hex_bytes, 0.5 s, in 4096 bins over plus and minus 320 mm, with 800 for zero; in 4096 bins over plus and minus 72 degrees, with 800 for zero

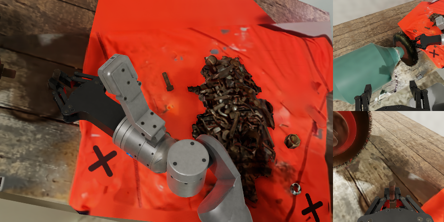R 86 662 374, -72 34 61, 60 -13 79, 11. L -177 428 198, 39 58 71, 88 -2 -47, 72. Camera 727, 34 83 44, 92 -38 0

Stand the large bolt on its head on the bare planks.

7958008308217EE88DF27800800800800800800000
